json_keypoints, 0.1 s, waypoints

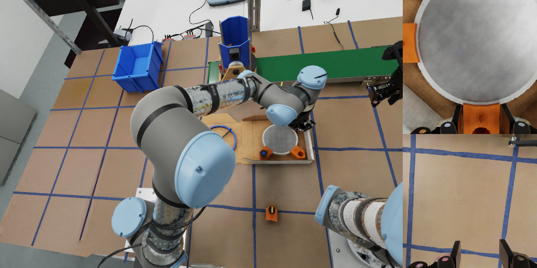R 417 -416 178, 0 0 -100, 12 -99 0, 47. L 411 -168 24, -2 2 -100, 68 73 0, 47. Camera -2 2 859, 40 24 -89, 9 -97 -22
{"right": {"points": [416.6, -416.4, 297.8, 413.0, -383.2, 177.9, 421.1, -449.2, 177.8]}, "left": {"points": [414.3, -170.5, 143.4, 434.5, -143.0, 23.6, 388.4, -192.1, 23.4]}}

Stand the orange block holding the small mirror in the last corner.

{"right": {"points": [417.2, -416.7, 298.5, 413.5, -383.5, 178.6, 421.4, -449.6, 178.5]}, "left": {"points": [413.8, -170.7, 145.9, 434.6, -144.1, 26.0, 388.6, -193.1, 26.0]}}
